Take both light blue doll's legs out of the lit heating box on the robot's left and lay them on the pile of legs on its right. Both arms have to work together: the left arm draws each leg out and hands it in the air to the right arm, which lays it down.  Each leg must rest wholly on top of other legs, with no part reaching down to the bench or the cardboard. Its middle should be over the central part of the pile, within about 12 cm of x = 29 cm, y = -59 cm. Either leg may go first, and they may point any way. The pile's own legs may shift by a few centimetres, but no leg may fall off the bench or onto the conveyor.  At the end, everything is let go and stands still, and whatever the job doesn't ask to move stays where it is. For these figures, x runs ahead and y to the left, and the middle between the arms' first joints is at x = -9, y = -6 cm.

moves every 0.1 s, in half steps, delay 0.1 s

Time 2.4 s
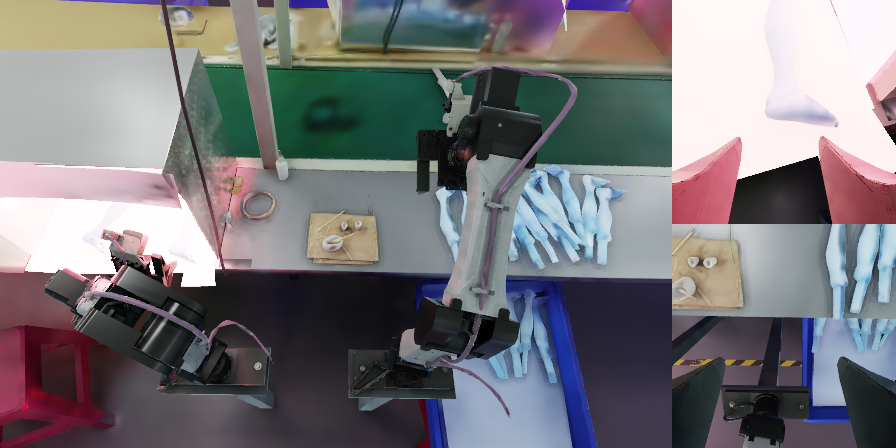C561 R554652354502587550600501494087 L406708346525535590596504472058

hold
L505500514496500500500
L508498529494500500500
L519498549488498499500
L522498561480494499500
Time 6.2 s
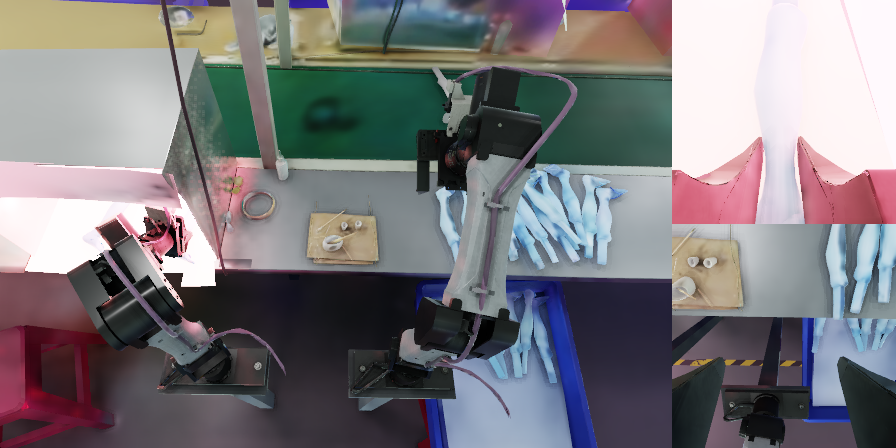C561 R554652354502587550600501494087 L413718368523548585596503473025

L502498500500502500476
L502498500502502500476
L499490486502500500490
L494480470
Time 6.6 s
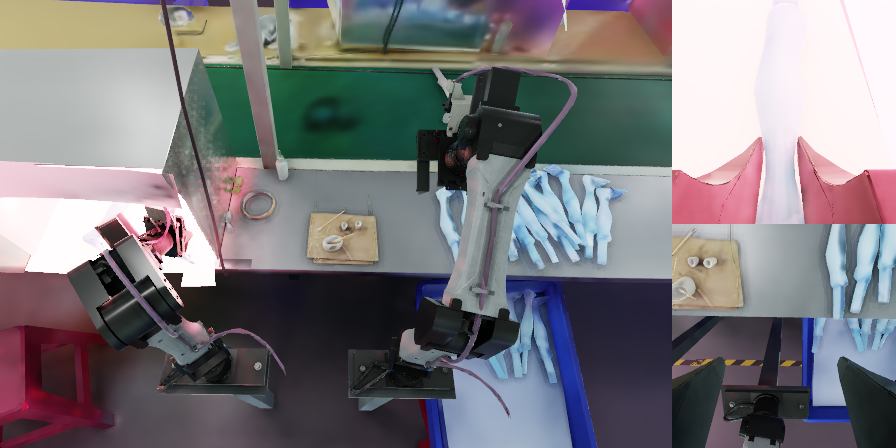C561 R554652354502587550600501494087 L413718368523549584596502473025

L490472439494494502490
L481464419492488506490
L472456398489482513490
L467456380485478517490
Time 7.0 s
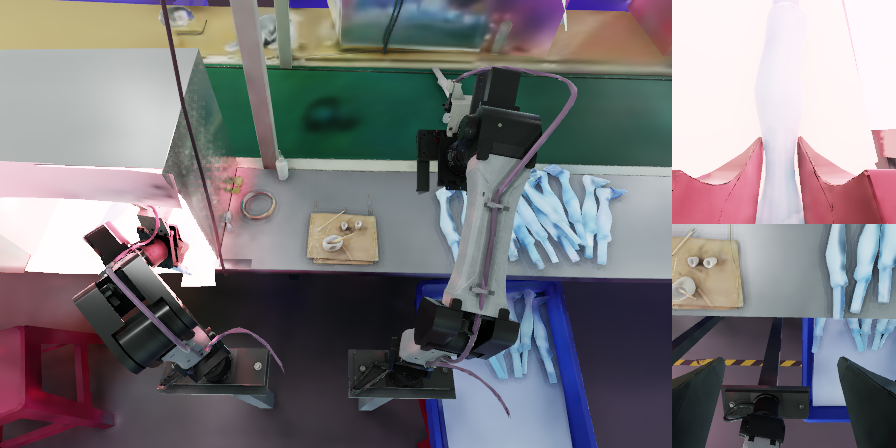C561 R554652354502587550600501494087 L412714354519557580598494480025

L470454374479478519490
L471450378477482523490
L480428395470488526490
L486410403464494530490
